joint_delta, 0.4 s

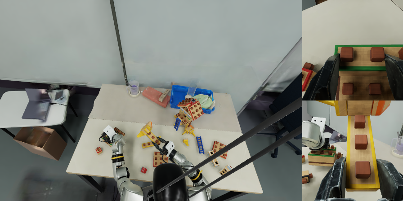R joints -23 -27 25 -35 31 29 7, 296 36 208, 61 79 4, 78 -61 12, 31. L joints -40 27 15 20 -49 44 60, 382 357 86, 47 69 -55, 82 -57 -2, 45. Camera -103 78 1016, 66 -1 -75, 2 -100 3

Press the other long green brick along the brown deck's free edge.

R500500500500500500500469 L488482496549534428500455
